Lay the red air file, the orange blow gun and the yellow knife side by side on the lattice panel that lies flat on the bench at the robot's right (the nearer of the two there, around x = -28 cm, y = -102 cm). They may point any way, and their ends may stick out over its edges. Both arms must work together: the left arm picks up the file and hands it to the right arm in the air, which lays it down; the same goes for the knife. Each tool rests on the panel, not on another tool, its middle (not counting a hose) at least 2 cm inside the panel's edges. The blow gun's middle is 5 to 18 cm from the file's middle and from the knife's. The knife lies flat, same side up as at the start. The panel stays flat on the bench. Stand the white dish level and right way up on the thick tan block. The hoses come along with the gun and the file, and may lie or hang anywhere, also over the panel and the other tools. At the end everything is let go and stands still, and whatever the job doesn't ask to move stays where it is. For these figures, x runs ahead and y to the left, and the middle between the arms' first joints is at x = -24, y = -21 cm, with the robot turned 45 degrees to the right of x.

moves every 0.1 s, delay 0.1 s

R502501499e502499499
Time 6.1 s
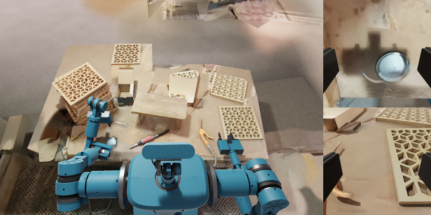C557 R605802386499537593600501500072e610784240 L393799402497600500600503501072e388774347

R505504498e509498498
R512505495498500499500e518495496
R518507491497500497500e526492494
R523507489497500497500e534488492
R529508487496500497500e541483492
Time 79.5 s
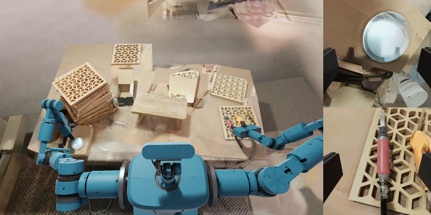C557 R627798400484572568598500522072e676678342 L342792381512597481549478416072e335752329

L500497501
hold
hold
hold
hold
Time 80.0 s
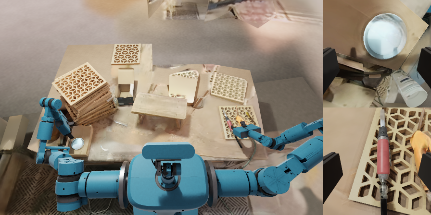C557 R627798400484572568598500522072e676678342 L342791382512598482549478416072e335751330

hold
hold
hold
hold
hold
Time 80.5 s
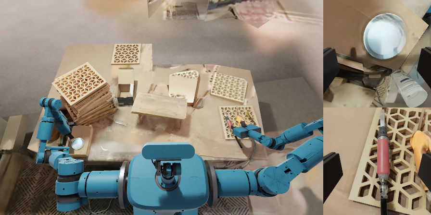C557 R627798400484572568598500522072e676678342 L342791382512598482549478416072e335751330

hold
hold
hold
hold
hold
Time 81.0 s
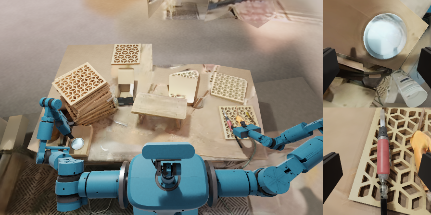C557 R627798400484572568598500522072e676678342 L342791382512598482549478416072e335751330

done
